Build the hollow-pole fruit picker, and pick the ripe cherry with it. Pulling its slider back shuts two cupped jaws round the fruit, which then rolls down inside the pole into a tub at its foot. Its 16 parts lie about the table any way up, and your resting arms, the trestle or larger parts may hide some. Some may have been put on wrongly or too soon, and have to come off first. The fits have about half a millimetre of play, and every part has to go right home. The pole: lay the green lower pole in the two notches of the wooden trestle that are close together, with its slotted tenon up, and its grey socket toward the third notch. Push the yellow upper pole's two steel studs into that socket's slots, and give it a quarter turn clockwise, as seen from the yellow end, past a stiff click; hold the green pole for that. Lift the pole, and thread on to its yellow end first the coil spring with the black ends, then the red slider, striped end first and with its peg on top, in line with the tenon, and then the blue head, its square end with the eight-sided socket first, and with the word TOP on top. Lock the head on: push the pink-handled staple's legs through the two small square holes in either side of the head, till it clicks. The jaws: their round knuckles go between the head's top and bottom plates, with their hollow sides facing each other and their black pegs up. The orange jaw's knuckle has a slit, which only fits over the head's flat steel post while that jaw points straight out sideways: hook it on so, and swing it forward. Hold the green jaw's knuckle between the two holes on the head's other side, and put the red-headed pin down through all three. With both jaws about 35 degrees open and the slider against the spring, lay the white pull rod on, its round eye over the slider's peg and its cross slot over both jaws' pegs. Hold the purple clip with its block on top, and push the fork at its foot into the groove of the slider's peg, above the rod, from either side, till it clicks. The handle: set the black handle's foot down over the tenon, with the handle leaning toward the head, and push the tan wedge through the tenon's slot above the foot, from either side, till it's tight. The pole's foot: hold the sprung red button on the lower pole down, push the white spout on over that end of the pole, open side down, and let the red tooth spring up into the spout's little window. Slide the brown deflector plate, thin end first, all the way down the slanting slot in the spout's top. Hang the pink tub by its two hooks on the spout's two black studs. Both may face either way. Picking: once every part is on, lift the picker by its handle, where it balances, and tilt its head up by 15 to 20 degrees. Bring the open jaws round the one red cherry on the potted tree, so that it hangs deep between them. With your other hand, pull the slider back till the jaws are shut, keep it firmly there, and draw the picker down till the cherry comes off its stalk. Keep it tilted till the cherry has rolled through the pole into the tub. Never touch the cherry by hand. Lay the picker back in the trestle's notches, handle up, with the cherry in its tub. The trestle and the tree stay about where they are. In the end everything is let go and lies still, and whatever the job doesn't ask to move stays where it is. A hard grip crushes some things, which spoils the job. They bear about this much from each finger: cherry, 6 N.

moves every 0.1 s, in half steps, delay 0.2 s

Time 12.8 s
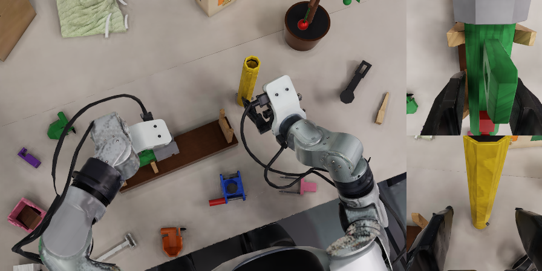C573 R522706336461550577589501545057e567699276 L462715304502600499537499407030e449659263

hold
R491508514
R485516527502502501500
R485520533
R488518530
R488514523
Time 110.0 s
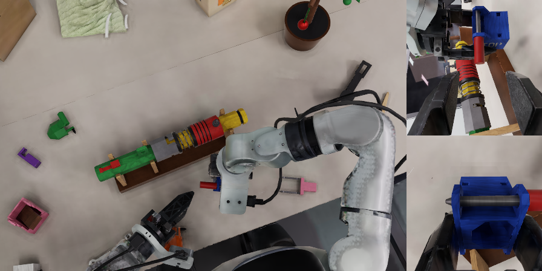C573 R506724298484599499402484507040e552654300 L491713284568524570483597484042e437670231

L511502512
L520502523501498498500
L524500529503498497500
L518496529
L511498525
L508498521
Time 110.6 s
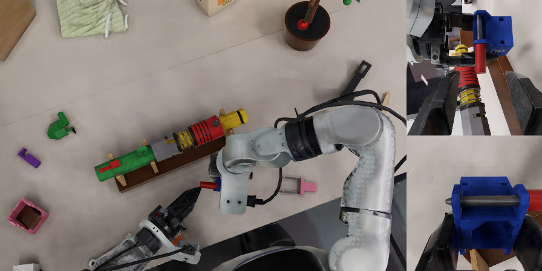C573 R506724298484599499402484507040e552654300 L495714287568523569484597484042e437673233

L506500519
L509500518
L509500518
L509500518
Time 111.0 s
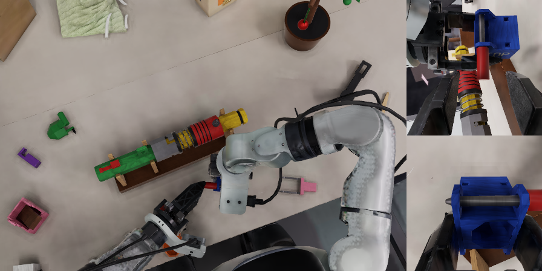C573 R506724298484599499402484507040e552654300 L497714290568523570484597484042e437675235

L505498516
L501496511
L499496508
L500496506
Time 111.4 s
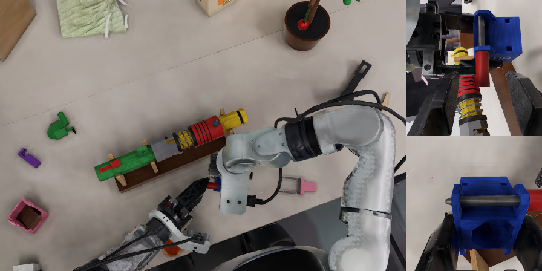C573 R506724298484599499402484507040e552654300 L498715291568523570484597484042e438676237

L500496506
L500494506
L501496504
L499498504
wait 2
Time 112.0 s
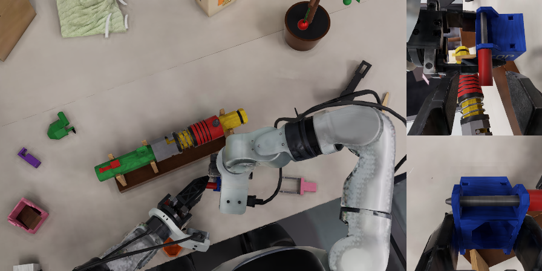C573 R506724298484599499402484507040e552654300 L498714292568523570483597485042e438676237

hold
L503498499501500498460
L503498499501500498460
L500498500501500498473
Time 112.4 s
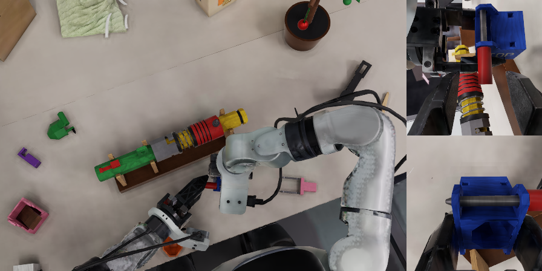C573 R506724298484599499402484507040e552654300 L497714292567522570483597485028e438676237

L500500500500500500490
L501500498500500500490
L500500500500500500490
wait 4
R503500499 L492500499
R506500500 L485498501
R509502499 L479498501
R510502501 L477498501
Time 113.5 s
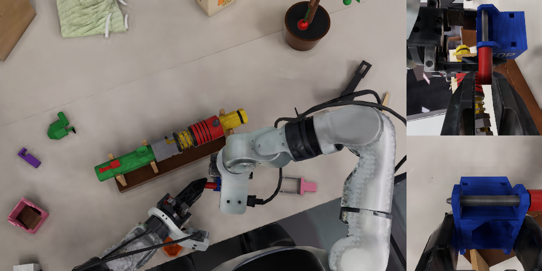C573 R507724298483599498402484507040e553654300 L497714292568521571484598485012e438676237

R510504501 L475498500
R511504499 L474498502
R511504499 L477500501
R511504499 L479500501
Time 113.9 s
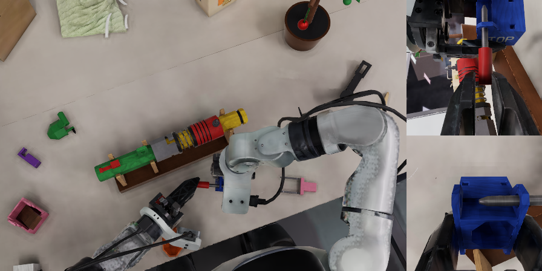C573 R508724298483599498402483508040e554653299 L493713292568521570484598486012e437673236

R508504501 L478500503
R508504501 L478500503
R508504501 L478500503
R508504501 L482498503
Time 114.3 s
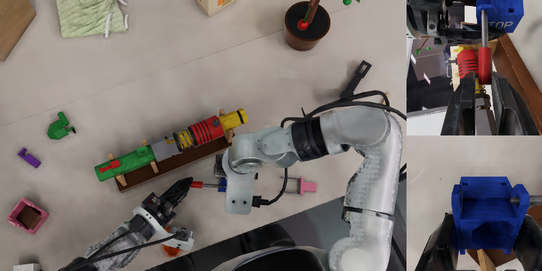C573 R509724298483599498402484508040e555653299 L490713292568521570484598485012e437672235

R506504500 L489498503
R504504499 L493498502
L494500504
L494500504
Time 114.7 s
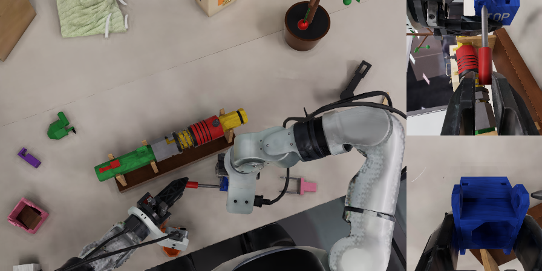C573 R510724298483599498402484509040e555653299 L489713292568522570484598485012e437671235

L494500504
hold
hold
hold
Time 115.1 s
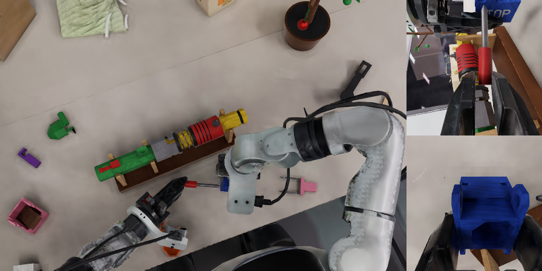C573 R510725298484599499402484508040e556653299 L488713293568522570484598485012e437671235

hold
R507484485488506505490 L476500496491496495490
R513470473477512507490 L452502491480492491490
R515460461465514510490 L451506488469488486490
R511460453463512511490 L466512487462486481490
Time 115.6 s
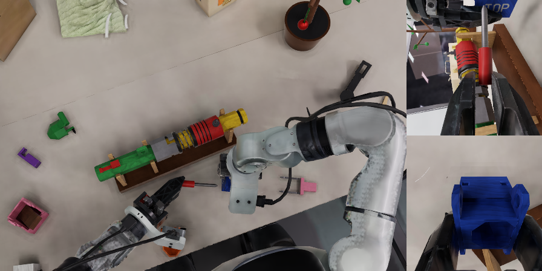C573 R512723298482598495402482512040e558653298 L484713293566524571486597481012e437670234

R505468459463514511490 L475518486460484481490
R502478463463514511490 L477518488460484481490
R497490472463516509490 L477518488460484481490
R495496484465518510490 L477518488460484481490
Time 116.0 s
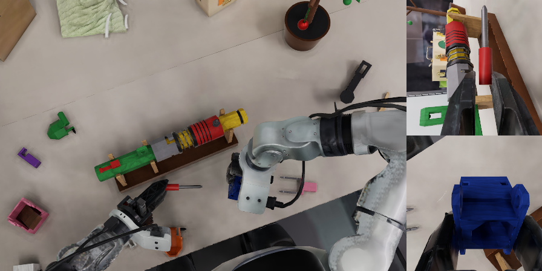C573 R514718290475594476405481524040e565652296 L479714291563532571499591459012e436666232

R493502489465520510490 L477518486459482483490
R491506495465520510490 L477518486459482483490
R490502497467522510490 L477518486460482481490
R489498496467522512490 L477518486460482481490
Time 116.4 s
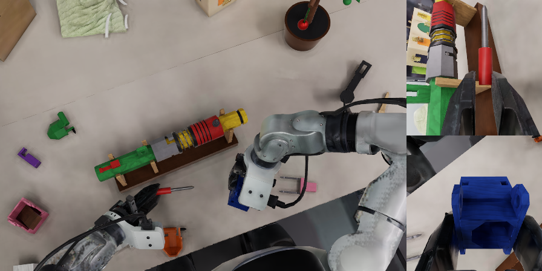C573 R514719288468586461409483538040e567655296 L475717289560542568513579440012e436665231

R490492497468522515490 L477518488460482481490
R494488498468522515490 L477518488460484481490
R492484499470522515490 L475518486460484481490
R491484503470524515490 L475516486460482481490
